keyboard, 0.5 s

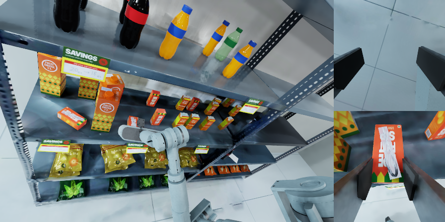R 104 560 451, -9 75 65, 99 0 15, 40. L -355 975 -267, -16 97 18, 82 3 57, 88. Base. Head -42 52. Camera 614, 30 62 72, 90 -43 0

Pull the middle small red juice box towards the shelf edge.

R> a14 f1 s28 q7 x5 L> x1
